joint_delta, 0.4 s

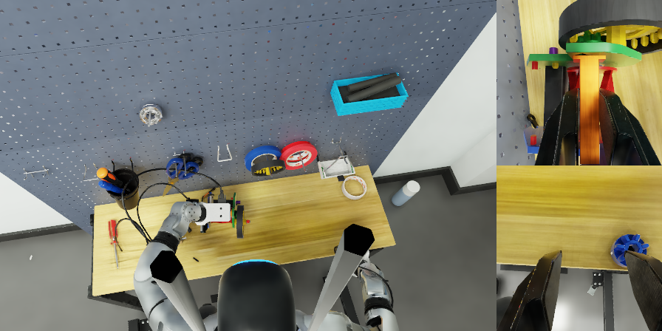R joints 1 -45 6 17 36 17 18, 229 -297 47, 65 13 -75, 17 -98 -2, 47. L joints -55 40 -49 35 -2 -4 -50, 339 73 107, 23 -56 -80, -95 3 -30, 13. Camera 6 17 1128, 43 -3 -90, -4 -100 1

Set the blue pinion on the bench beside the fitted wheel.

R474506487569511509499501 L500500500500500500500487
